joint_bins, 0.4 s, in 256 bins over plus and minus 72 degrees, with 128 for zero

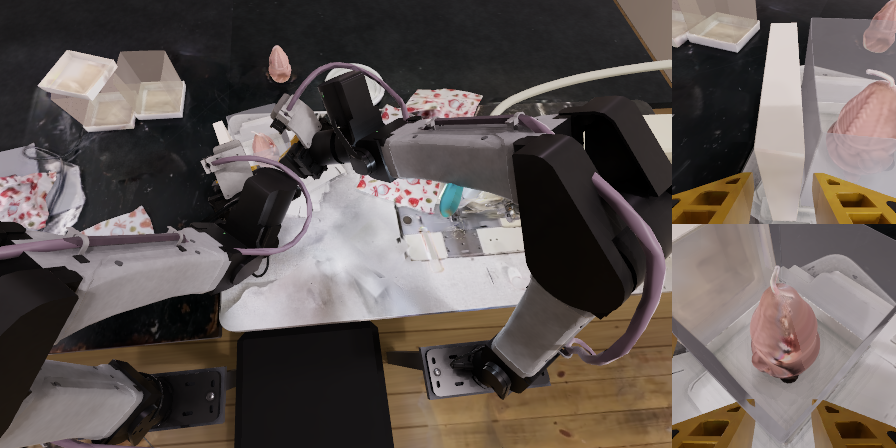R joints 30 113 67 3 -22 -20, 404 40 80, 40 67 -62, 86 -50 0, 27. L joints -40 98 35 22 -50 -37, 359 135 76, 87 27 -41, 32 -95 5, 29. Camera 50 8 572, 38 -8 -92, -9 -99 5

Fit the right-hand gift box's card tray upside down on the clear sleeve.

128 128 128 128 128 128 73 128 128 128 128 128 128 65
